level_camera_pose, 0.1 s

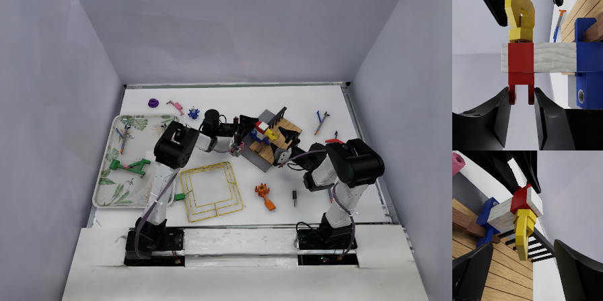R 201 848 548, -77 4 64, 32 -85 43, 75. L 119 847 615, 100 0 -5, 1 100 0, 27. Camera 959, 0 87 50, 100 0 0
R550712387423504564532415543075 L530712404600500495501600500027

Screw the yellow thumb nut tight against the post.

R550712387424504565525409534076 L531712403600500493500600500000
